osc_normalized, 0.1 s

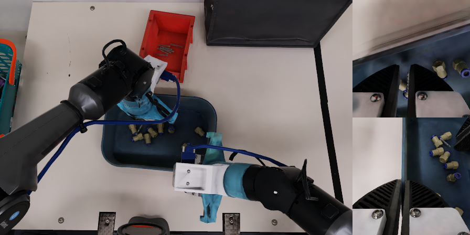R 172 -33 69, 17 59 -79, 99 -8 15, 3. L 301 59 31, -2 1 -100, -41 -91 -1, 12. Camera 110 -25 691, 28 0 -96, 1 -100 0

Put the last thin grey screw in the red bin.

[0.000, 0.000, 0.000, 0.000, 0.000, 0.000, 1.00, -0.002, 0.000, -0.017, 0.004, 0.005, 0.000, 0.74]
